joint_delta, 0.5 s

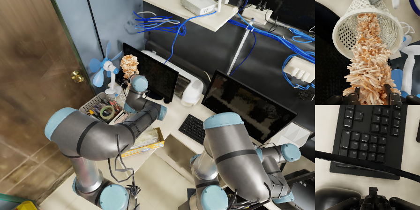R joints 8 -94 140 -141 -79 35, 236 -551 58, 21 -5 -98, 88 -43 21, 0. L joints 65 -76 113 -167 -57 -32, 695 202 238, 72 26 -64, -34 94 0, 43. Camera -97 48 1086, 57 -1 -82, 1 -100 2

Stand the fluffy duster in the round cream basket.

L499498497501502501540
